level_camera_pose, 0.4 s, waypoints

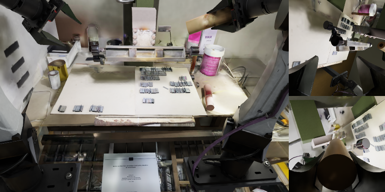R 224 184 635, -50 47 73, 40 87 -28, 44. L -211 227 583, 47 63 62, 61 -74 30, 78. Camera 544, 3 61 79, 100 -5 0
R556546409450547573540587472044 L447557396547563562561426530078

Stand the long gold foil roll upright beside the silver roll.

R537540398437529572523596481000 L460548385563551559538414534078
